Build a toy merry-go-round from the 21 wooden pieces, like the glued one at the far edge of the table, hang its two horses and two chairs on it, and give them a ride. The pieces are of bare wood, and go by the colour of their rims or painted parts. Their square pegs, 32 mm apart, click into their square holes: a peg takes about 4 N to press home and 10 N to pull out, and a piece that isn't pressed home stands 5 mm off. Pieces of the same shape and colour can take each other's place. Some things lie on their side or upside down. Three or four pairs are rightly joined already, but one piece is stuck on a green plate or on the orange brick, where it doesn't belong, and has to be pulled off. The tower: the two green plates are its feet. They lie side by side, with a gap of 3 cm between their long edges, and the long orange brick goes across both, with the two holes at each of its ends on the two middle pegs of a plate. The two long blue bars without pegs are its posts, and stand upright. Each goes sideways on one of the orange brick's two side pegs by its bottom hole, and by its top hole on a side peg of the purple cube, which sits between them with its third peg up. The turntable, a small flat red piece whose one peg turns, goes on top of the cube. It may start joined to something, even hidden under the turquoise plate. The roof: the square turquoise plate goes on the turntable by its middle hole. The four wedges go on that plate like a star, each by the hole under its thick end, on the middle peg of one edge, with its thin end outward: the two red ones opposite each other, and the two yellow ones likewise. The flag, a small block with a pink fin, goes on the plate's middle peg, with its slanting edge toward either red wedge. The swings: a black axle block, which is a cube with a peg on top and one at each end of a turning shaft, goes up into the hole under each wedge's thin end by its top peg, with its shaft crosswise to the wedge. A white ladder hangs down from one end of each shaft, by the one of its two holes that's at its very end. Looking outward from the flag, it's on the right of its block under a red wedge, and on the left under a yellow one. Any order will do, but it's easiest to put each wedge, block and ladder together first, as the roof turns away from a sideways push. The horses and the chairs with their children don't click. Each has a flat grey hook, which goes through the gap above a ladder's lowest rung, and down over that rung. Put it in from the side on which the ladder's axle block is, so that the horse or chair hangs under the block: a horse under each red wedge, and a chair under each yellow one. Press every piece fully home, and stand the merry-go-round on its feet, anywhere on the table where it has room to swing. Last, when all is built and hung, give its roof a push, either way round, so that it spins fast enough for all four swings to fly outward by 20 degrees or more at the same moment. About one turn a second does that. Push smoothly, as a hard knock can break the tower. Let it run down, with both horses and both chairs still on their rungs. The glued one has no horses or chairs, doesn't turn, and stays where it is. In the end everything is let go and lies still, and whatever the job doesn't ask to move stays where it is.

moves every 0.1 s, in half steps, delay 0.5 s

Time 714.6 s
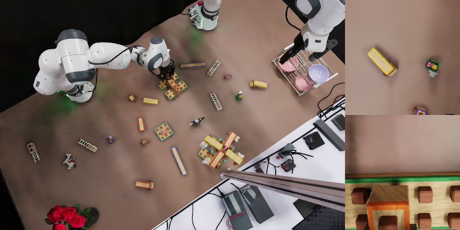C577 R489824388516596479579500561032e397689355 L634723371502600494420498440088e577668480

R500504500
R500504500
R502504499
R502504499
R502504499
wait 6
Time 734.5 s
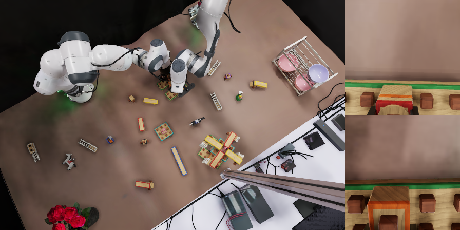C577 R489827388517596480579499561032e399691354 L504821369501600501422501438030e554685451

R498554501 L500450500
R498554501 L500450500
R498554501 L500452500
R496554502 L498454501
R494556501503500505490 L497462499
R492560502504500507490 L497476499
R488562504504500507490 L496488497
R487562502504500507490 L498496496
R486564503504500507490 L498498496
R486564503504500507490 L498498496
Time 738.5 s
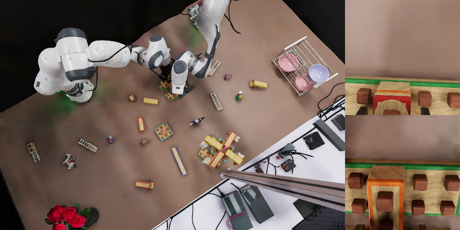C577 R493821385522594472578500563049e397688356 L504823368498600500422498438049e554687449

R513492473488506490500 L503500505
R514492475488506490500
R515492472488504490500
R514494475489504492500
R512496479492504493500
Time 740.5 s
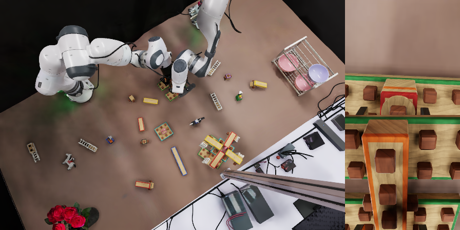C577 R498820377530587460579500561049e397689359 L504823369499600500422499438049e554686450

R509524482 L501500488502504499500
R510530484501504502500 L503502487
R510530493 L499504489500506500500
R511534499 L500508491500508500500
R514538502 L498508492502508499500
R514538502504502500500 L500510491502508499500
R516540501 L500510491500508500500
R517540503504504500500 L497510490500510500500
R516538505 L498512492501508502500
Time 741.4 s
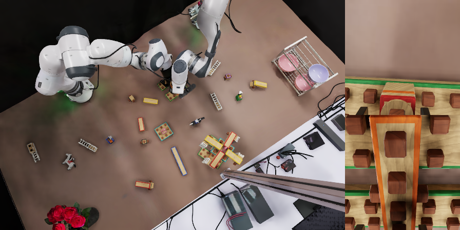C577 R498820373530586458580501560049e397689359 L505821368500600500422500438049e554686450

R517534507 L498512492501508502500
R514532511 L499512494500506500500
R512528510 L497510495
R512526510 L498504496
R512526510
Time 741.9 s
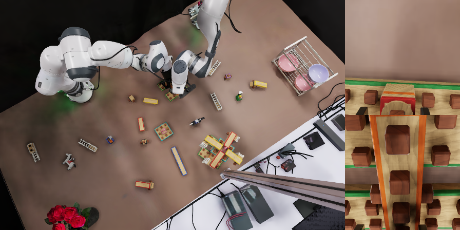C577 R499822371530586458581501559049e398690358 L505821367500600500422500438049e554686450

R512526510
R510524511 L500496500
R508520507
R505512506
R504502503 L499498503
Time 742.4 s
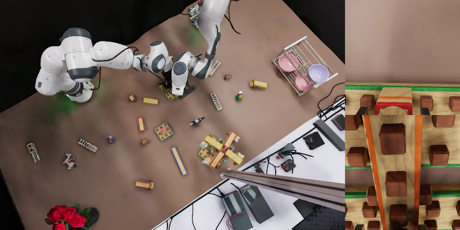C577 R499824371529586458581501558049e400691358 L505823366500600501420500441049e555687448

R501496502 L499498503
R498492501 L499498503
R497492499 L499498503
R496494500 L499498503
R495494498
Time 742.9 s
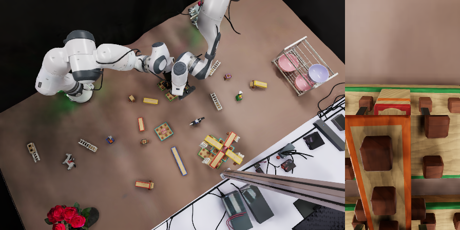C577 R501828372528587459581501558049e402694358 L505823366500600501419500441049e555687448

R495494498
R495494498
R495494498
R495494498 L503498501
R495494498
R495494498
R495494498
R495496498
R495498498
R496500500
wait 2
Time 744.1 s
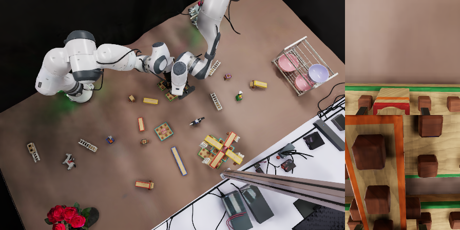C577 R501827372529587459581500558049e402694358 L505823366500600501419500441049e554687448

hold
hold
hold
hold
R502500499501500502460 L498500501501500502460
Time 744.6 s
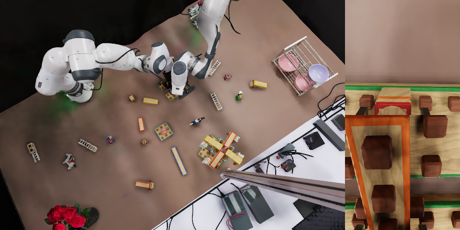C577 R500827372529587459581500559049e401693358 L505823366500600501419500441049e554687449

R502500499501500502460 L498500501501500502460
R502500499501500502460 L498500501501500502460
R500500500501500502467 L498500501501500502469
R500502500501500502468 L498500501501500502470
R500502500501500502468 L498500501501500502470
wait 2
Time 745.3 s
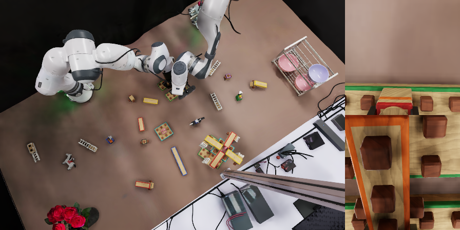C577 R500827372529587459581500559032e401693358 L505823366500600500419500441030e554687449

hold
hold
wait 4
R501508502
R501516502
R502524499
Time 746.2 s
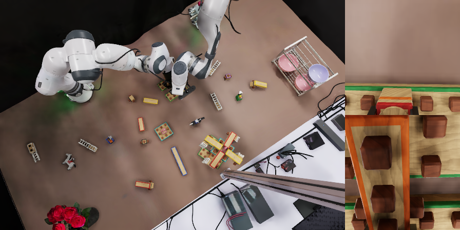C577 R501827372529587459581501559032e401693358 L505822366500600500420500441030e555687449

R502534499503500501490 L498498501
R502540499 L500494500
R502548499 L500490500
R502550499 L500484500
R502554499 L500478500
R502556499 L500472500
R502556499 L500466500
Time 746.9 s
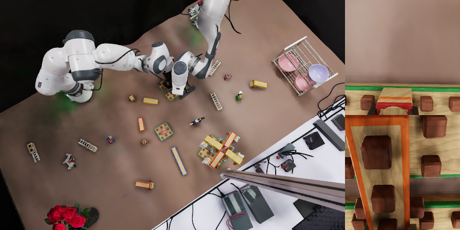C577 R500827372529587460581501559032e401693358 L505823366499600501420500440030e555687449

R502556499 L499460498
R502556499 L499454498
R499556498 L497456499
R499556498 L497452499
R499556498 L497448499
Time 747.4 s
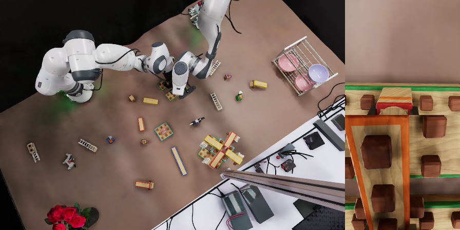C577 R500827372529587460581500559032e401693358 L505822366498600501420499441030e555687449

R499556498 L497448499
R500500500500500500490 L500500500500500500490
L500500500
L503512501
L500508496
